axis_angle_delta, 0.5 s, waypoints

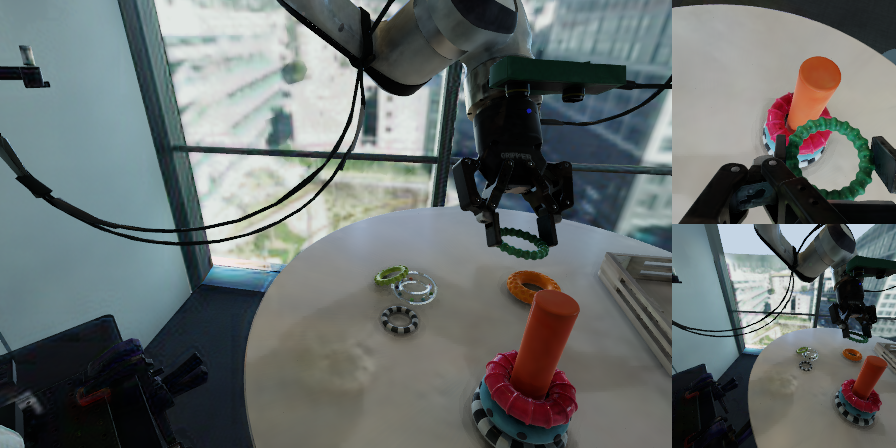R 599 -276 216, -42 -53 -73, -84 54 8, 63. Camera 204 -434 436, 54 70 -47, 79 -62 -1

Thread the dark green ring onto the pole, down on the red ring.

position: -3.9 -4.7 2.3; rotation: -0.15 -0.22 -0.96 15.9; gripper: 2.3
